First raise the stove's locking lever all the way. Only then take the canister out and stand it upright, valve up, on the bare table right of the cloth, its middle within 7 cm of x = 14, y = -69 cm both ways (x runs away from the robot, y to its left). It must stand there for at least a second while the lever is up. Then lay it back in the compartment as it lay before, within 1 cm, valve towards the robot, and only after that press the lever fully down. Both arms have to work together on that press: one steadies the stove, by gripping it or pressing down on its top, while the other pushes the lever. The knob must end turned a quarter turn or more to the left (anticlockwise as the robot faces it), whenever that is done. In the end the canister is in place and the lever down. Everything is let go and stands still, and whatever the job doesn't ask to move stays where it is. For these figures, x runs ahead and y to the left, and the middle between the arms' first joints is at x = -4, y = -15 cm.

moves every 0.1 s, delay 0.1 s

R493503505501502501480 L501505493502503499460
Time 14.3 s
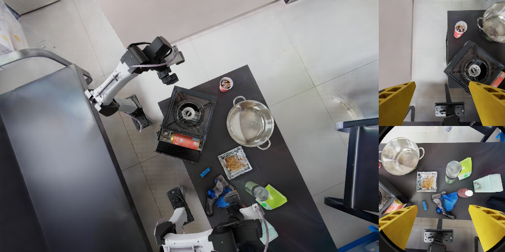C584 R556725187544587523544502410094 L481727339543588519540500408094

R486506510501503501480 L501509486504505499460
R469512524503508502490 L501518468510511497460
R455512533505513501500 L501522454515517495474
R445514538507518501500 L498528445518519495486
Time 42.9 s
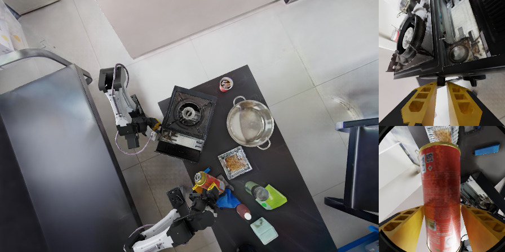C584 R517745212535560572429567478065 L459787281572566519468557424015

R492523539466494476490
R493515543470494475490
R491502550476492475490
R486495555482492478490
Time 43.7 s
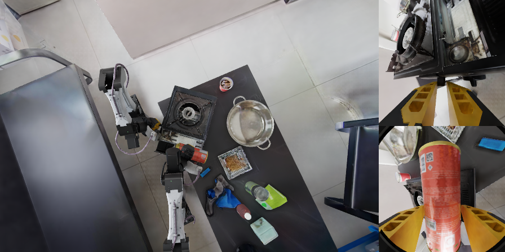C584 R497762246537585537469549419065 L459787281572566519468557424015

R487514539493497489490
R495518527496499491490
R499520520499500492490
R503517513502501493490
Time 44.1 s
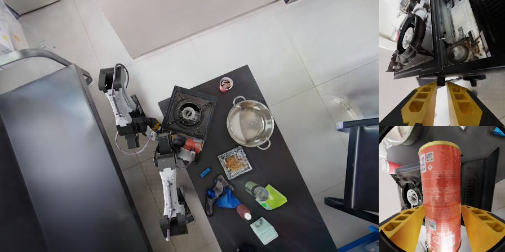C584 R492770255539586532475543413065 L459787281572566519468557424015

R504518507501501494490
R506519499498501493490
R506518497497501493490
R506512497497501493490
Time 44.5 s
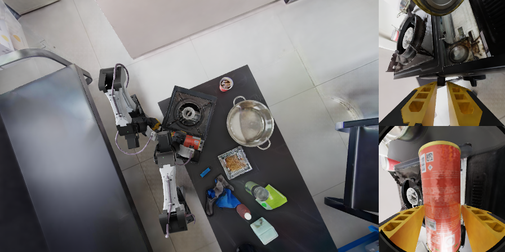C584 R492774258539586534475545415065 L459787281572566519468557424015

R506507498498501494490
R506506498498501494490
R506506498498501494490
R506506498498501494490
R506506498498501494490
R506506498498501494490
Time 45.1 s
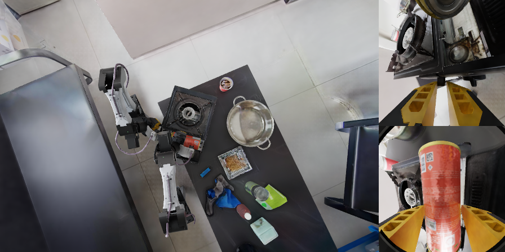C584 R492774257540585533475545414065 L459787281572566519468557424015

R505505499499501495490
R503502499499501496490
R502500500
hold
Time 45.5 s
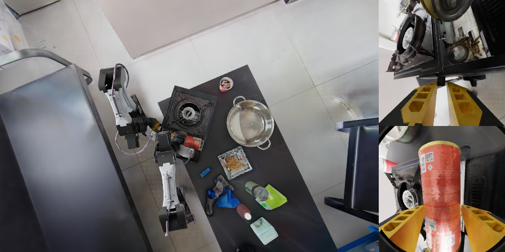C584 R493776257543584532476545414065 L459787281572566519468557424015

hold
hold
hold
hold
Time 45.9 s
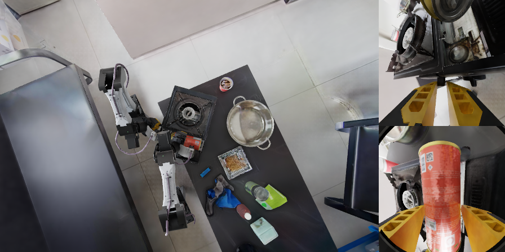C584 R493776257544584532477545414065 L459787281572566519468557424015

hold
hold
R500498501
R500498501
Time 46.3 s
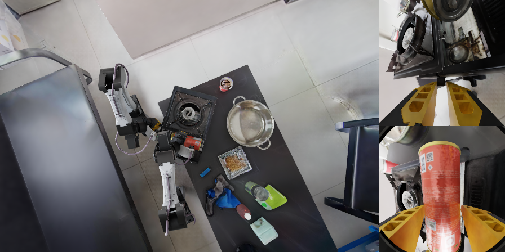C584 R493776257544584531476544414065 L459787281572566519468557424015

R499501502
R499503502502500500490
R498510502503499499490
R498517501504499499490
R499524496503499498490
R500525495503499498490
